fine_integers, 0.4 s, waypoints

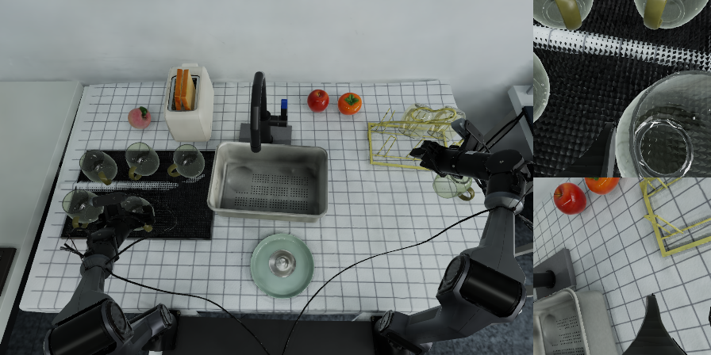R 415 -376 210, 54 35 -77, -29 -78 -56, 38. L 295 412 85, 64 13 -76, 20 -98 1, 89. Camera 9 -1 937, 42 3 -91, 3 -100 -2
41540,-37594,20953,-24867,6047,-6387,3815,29521,41214,8484,-28737,-3034,-10660,8894

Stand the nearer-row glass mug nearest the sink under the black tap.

43545,-26169,23462,-21284,9843,-3113,3791,32915,33207,17892,-28765,-1580,-13166,4777
